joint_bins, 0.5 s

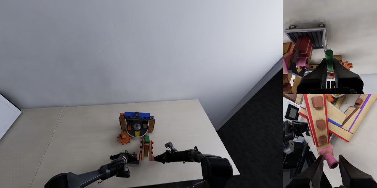R joints -5 98 -22 80 62 -95, 200 -127 94, 8 87 -49, 43 -48 -77, 30. L joints -60 89 -42 40 36 95, 221 86 97, 50 -6 -87, 10 100 -1, 12. Camera -40 7 971, 69 -4 -72, -3 -100 2

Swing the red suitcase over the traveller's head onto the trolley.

128 128 128 128 128 128 80 128 127 129 130 126 125 17
